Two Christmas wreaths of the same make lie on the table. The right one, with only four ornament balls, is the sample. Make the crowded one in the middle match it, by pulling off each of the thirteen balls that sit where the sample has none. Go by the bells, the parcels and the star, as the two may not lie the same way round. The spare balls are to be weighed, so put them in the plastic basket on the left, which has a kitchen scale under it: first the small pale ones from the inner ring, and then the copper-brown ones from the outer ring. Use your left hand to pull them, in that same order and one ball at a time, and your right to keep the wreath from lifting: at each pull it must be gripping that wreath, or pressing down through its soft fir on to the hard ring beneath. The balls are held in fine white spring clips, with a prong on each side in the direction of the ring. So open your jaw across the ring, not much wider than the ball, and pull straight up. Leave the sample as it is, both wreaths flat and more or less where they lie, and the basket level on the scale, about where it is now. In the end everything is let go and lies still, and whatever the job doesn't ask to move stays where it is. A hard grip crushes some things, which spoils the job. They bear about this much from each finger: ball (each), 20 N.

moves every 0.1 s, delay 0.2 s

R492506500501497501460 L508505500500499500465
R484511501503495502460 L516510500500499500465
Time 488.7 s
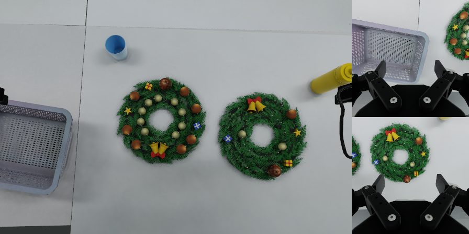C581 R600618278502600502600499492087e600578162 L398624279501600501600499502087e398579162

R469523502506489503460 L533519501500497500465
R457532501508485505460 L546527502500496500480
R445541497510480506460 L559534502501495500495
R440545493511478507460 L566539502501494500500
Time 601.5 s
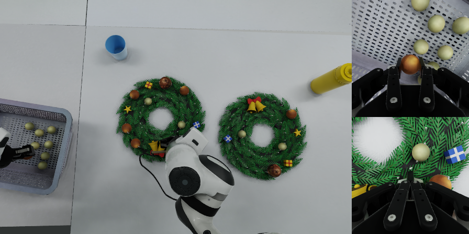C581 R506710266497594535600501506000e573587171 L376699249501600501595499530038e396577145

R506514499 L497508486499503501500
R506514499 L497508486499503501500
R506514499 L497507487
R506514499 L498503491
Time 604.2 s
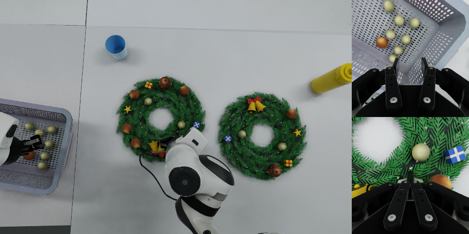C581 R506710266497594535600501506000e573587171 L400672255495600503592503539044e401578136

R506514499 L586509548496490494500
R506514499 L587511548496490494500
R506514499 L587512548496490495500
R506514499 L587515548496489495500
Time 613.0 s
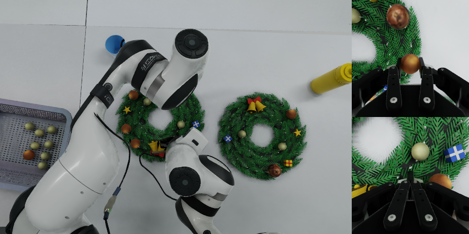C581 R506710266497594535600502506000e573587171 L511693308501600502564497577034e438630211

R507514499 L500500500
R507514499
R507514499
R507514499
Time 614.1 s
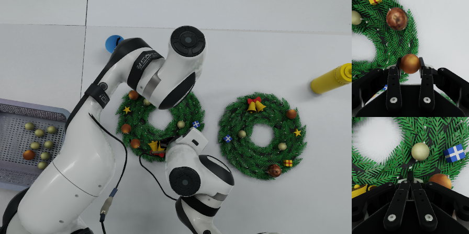C581 R506710266497594535600502506000e573587171 L509687309503600504564495577034e435624209

R507514499 L410471455497501502500
R507514499 L411480451498501502500
R507514499 L413486449
R507514499 L415491449
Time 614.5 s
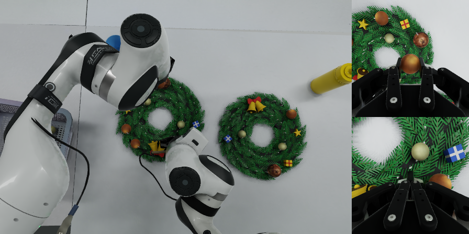C581 R506710266497594535600502506000e573587171 L486675305503600503564496577034e421604201

R507514499 L417493450
R507514499 L417495452
R507514499 L417496454500501502500
R507514499 L418498455
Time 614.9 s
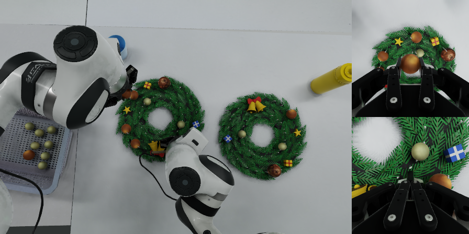C581 R506710266497594535600502506000e573587171 L461672295502600501564498577034e409589186

R507514499 L419499456
R507514499 L421501458
R507514499 L422502458
R507514499 L423505459
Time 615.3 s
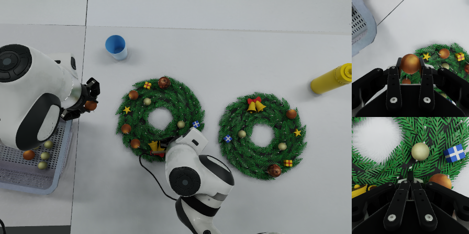C581 R506710266497594535600502506000e573587171 L434672286501600500563499577034e403582172

R507514499 L425507460500502501500
R507514499 L426510461
R507514499 L427512463
R507514499 L429516465
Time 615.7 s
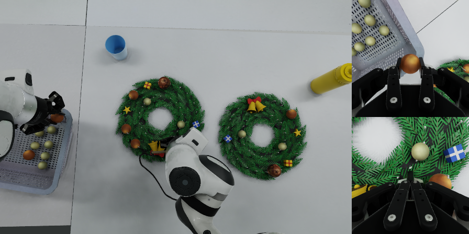C581 R506710266497594535600502506000e573587171 L409674276501600500563499577034e400578160

R507514499 L429520466
R507514499 L434527468
R507514499 L439533470
R507514499 L455539477500502503500
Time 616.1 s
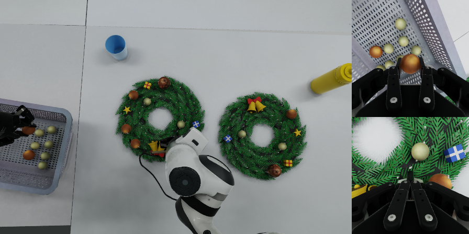C581 R506710266497594535600502506000e573587171 L385680267502600499563499578034e397577154

R507514499 L470542483500502503500
R507514499 L486538491500503503500
R507514499 L495535498499503503500
R507514499 L499528501499503503500
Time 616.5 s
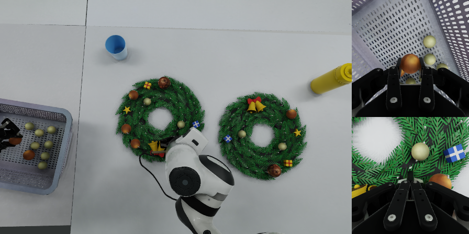C581 R506710266497594535600502506000e573587171 L370692260503600501562498578034e395577154

R507514499 L499523503499503503500
R507514499 L499515504499503503508
R507514499 L500509503499503503508
R507514499 L500504503499503503508
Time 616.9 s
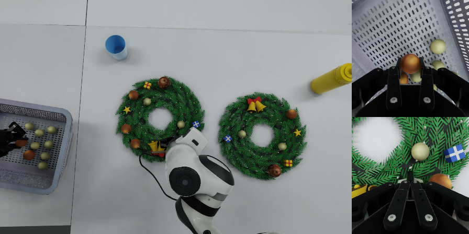C581 R506710266497594535600502506000e573587171 L369700259502600500562498578034e394578157

R507514499 L500502503499503503500
R507514499 L500501503499503503500
R507514499 L500501503499503503500
R507514499 L500501503499503503500
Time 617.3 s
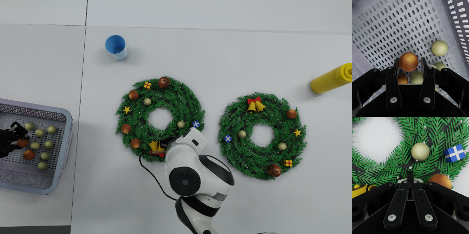C581 R506710266497594535600502506000e573587171 L369702259502600500562498578042e394578158

R507514499 L500501503500503502500
R507514499 L499501503
R507514499 L498500502
R507514499 L498500501
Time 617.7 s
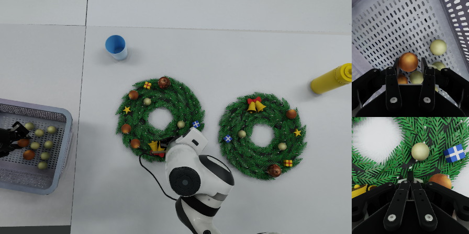C581 R506710266497594535600502506000e573587171 L370702260500600500564500577042e394578159

R507514499 L498499501
R507514499 L498499501
R507514499 L499499501
R507514499
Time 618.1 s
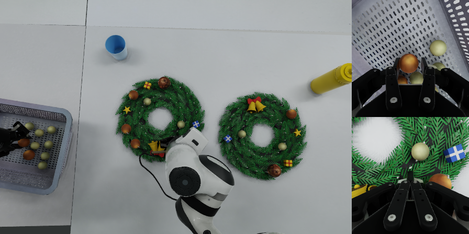C581 R506710266497594535600502506000e573587171 L369702260500600500565500576042e394578159

R507514499
R507514499
R507514499
R507514499
R507514499 L500490500
R507514499 L500479500
R507514499 L505460499
R507514499 L511443496
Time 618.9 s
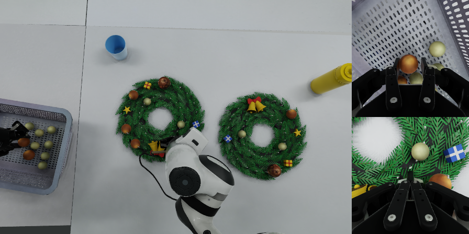C581 R506710266497594535600502506000e573587171 L369701261500600501564500576042e394578159

R507514499 L531434493
R507514499 L550432490
R507514499 L569444488500500500500
R507514499 L581456488
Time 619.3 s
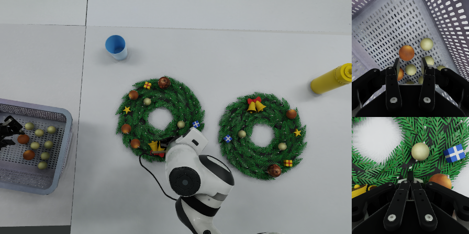C581 R506710266497594535600502506000e573587171 L372689263500600500566500576042e396578155

R507514499 L586470488
R507514499 L587478489
R507514499 L587486489499499498500
R507514499 L588490489499499497500
